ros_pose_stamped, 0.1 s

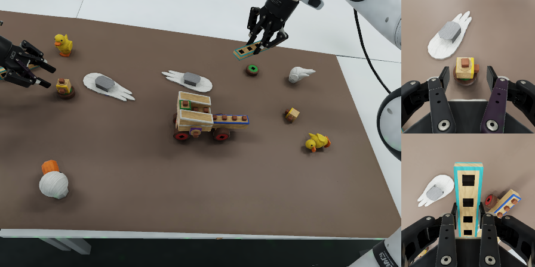R 632 -241 222, -12 23 -97, -82 -56 -3, 31. L 561 348 79, 2 -74 -67, -100 -4 2, 59. Camera 8 11 714, 52 -15 -84, -2 -99 16
right_pose: {position: {x: 0.6320, y: -0.2405, z: 0.2216}, orientation: {x: -0.878, y: 0.461, z: 0.108, w: 0.074}}
right_gripper: {position: 0.0312}
left_pose: {position: {x: 0.5609, y: 0.3481, z: 0.0793}, orientation: {x: 0.660, y: -0.631, z: 0.288, w: 0.289}}
left_gripper: {position: 0.0590}

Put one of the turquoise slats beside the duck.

right_pose: {position: {x: 0.5794, y: -0.1723, z: 0.2257}, orientation: {x: -0.901, y: 0.416, z: 0.111, w: 0.054}}
right_gripper: {position: 0.0002}
left_pose: {position: {x: 0.5610, y: 0.3482, z: 0.0794}, orientation: {x: 0.660, y: -0.630, z: 0.289, w: 0.289}}
left_gripper: {position: 0.0593}
